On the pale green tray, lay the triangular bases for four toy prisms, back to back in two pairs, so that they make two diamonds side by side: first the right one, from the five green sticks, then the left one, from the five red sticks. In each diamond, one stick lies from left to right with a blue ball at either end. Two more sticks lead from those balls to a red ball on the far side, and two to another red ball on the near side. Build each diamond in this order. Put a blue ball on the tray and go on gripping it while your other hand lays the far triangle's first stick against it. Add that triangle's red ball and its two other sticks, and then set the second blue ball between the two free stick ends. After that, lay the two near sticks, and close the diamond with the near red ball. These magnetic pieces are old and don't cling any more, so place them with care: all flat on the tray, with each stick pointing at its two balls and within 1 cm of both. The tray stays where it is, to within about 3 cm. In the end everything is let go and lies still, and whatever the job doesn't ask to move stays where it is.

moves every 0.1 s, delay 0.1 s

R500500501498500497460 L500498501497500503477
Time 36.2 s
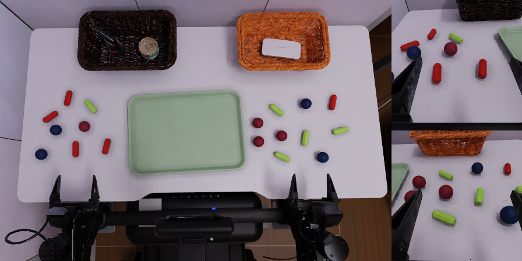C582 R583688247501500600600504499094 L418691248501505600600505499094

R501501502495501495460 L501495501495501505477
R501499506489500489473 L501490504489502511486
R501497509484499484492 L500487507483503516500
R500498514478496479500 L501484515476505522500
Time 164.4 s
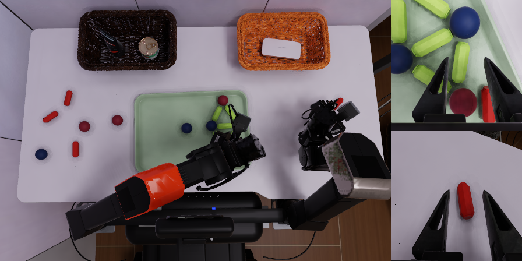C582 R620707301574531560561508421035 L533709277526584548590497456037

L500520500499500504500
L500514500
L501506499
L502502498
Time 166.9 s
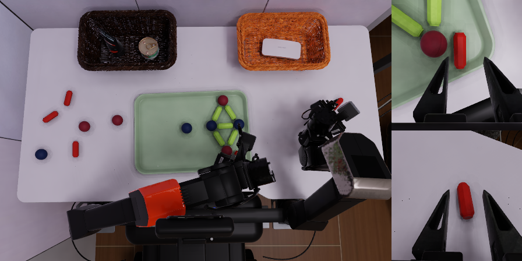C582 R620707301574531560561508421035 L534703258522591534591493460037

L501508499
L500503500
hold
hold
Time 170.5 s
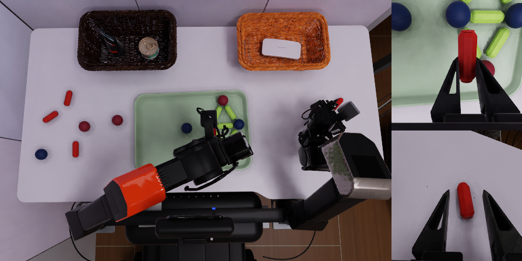C582 R620707301574531560561508421035 L513698275509591540599487508017

L449506540498472500490
L456510535498476500490
L462511529498480501490
L476514518498487502490
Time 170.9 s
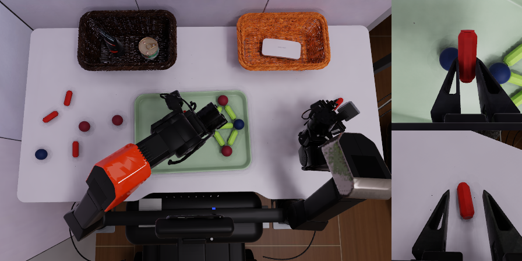C582 R620707301574531560561508421035 L495701289495592538590488542017

L486518511498492503490
L494519504497497503490
L499516501498499503490
L500509500
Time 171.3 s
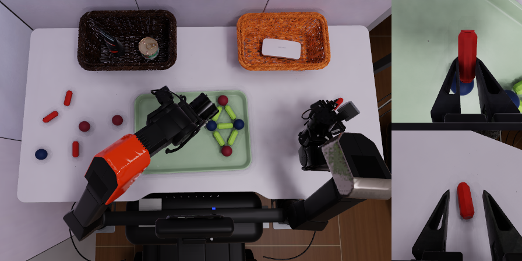C582 R620707301574531560561508421035 L490706293489593535586491551017

L501504500
hold
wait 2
L501506499499500501490
L501511499
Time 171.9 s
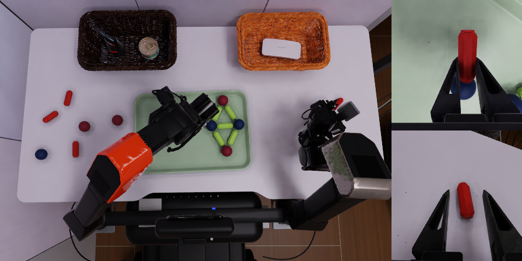C582 R620707301574531560561508421035 L490708293487593534586493551017

L501517499498501503490
L501519498497501504490
L501517499497501503490
L501514499497500503490
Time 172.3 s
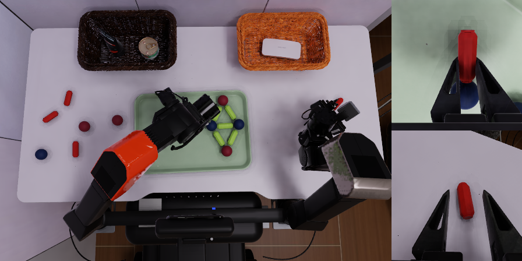C582 R620707301574531560561508421035 L490713293485594532586497551017

L501508499
L501505499
L500503499
hold
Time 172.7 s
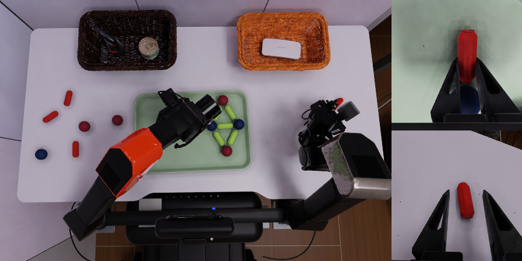C582 R620707301574531560561508421035 L490716293483594530586499551017

hold
hold
hold
L501499500500500500538
L501499500500500500538
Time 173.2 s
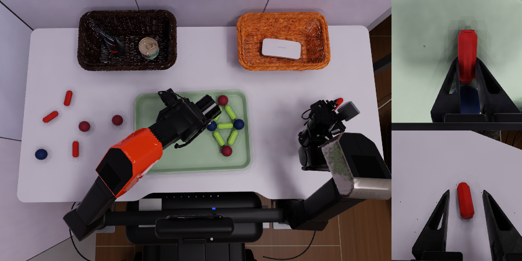C582 R620707301574531560561508421035 L490716293483594530586500551021

L501492500501501498530
L500485500502501497511
L500471500504500495500
L501460501506500493500
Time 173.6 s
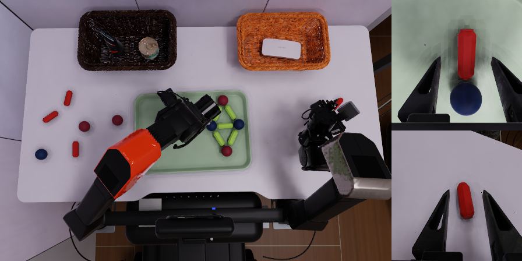C582 R620707301574531560561508421035 L490714293484594531586497551054

L494459501506501493500
L486463500506501493500
L468475500504501496500
L454484501502502499500
